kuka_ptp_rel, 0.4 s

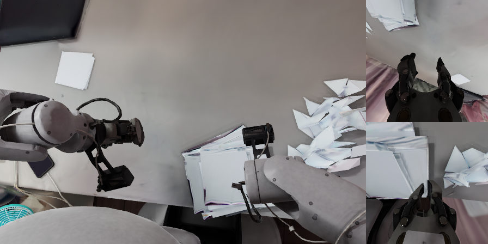R joints -60 -28 20 -126 -32 52 65, 188 -216 40, 0 0 -100, 22 -98 0, 9. L joints -24 -47 45 -131 87 -37 -16, 257 113 169, 8 -26 -96, -30 91 -27, 50. Camera 194 -182 856, 14 24 -96, 9 -97 -23

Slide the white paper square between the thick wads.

R: PTP_REL {A1 0.24, A2 -0.17, A3 -0.02, A4 0.31, A5 0.16, A6 -0.24, A7 0.44}
R: GRIP(20.8)
L: GRIP(50.5)
